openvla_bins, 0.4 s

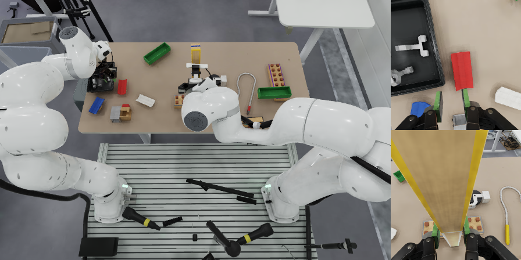R 3 -198 953, -1 -51 86, 100 -1 0, 32. L -425 -253 1137, 8 27 96, 100 -4 -8, 30. Camera 1043, -1 -41 -91

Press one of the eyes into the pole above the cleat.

128 128 128 128 128 128 0 98 131 133 154 110 115 94
